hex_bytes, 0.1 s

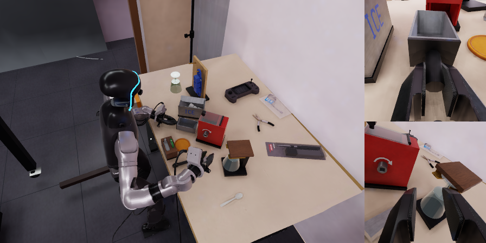R 106 775 469, 59 19 79, 79 -34 -51, 30. L -46 937 769, 94 22 -27, -28 1 -96, 17. Camera 965, 0 77 64, 100 0 0

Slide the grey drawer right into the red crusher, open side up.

800800800800800800A088027F580281180A80CFFF
